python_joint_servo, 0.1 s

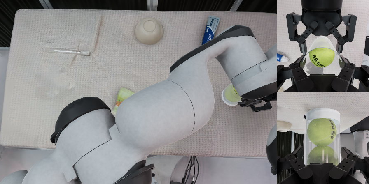R joints -7 30 -24 -118 57 81 -23, 455 -281 155, -10 93 -34, -99 -11 0, 85. L joints -36 32 -16 -88 10 118 -17, 452 -279 210, 0 0 -100, -99 -12 0, 71. Camera 177 28 1090, 23 4 -97, 15 -99 0
right.servo_j([-0.121, 0.525, -0.419, -2.051, 0.999, 1.413, -0.398])
right.gripper.move(0.085)
left.servo_j([-0.631, 0.553, -0.285, -1.537, 0.175, 2.058, -0.294])
left.gripper.move(0.071)

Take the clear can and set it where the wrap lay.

right.servo_j([-0.118, 0.524, -0.415, -2.051, 0.993, 1.418, -0.397])
left.servo_j([-0.630, 0.560, -0.286, -1.526, 0.172, 2.060, -0.292])
left.gripper.move(0.031)
